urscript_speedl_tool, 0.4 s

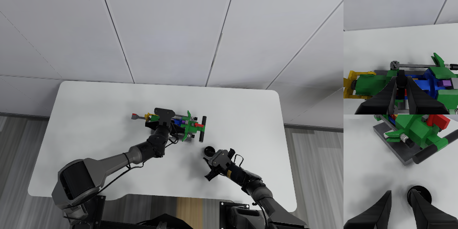R 156 871 159, -51 67 53, 72 0 69, 29. L -20 819 313, 15 71 69, 98 -2 -19, 16. Camera 958, -1 92 38, 100 1 0

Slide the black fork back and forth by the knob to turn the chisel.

speedl(in_tool([0.000, 0.000, 0.000, 0.00, 0.00, 0.00]), a=5) # right
rq_move(179) # right
speedl(in_tool([0.003, -0.012, 0.000, -0.02, 0.00, 0.00]), a=5) # left
rq_move(255) # left
